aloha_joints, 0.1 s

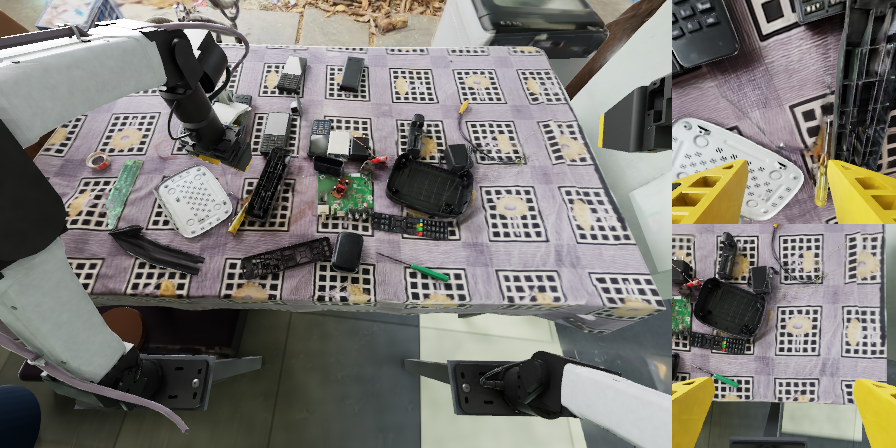R joints -14 77 97 -83 -6 -12, 275 -358 308, 46 0 -89, 0 -100 0, 94. L joints -12 120 98 -66 1 6, 403 222 78, 4 -2 -100, -32 -95 1, 51. Camera 54 -5 542, 42 0 -91, 2 -100 0
[-0.211, 2.097, 1.713, -1.145, 0.023, 0.113, 0.55, -0.236, 1.349, 1.694, -1.456, -0.102, -0.203, 1.00]

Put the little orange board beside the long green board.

[-0.319, 2.084, 1.773, -1.155, 0.019, 0.038, 0.54, -0.236, 1.349, 1.694, -1.456, -0.102, -0.203, 1.00]
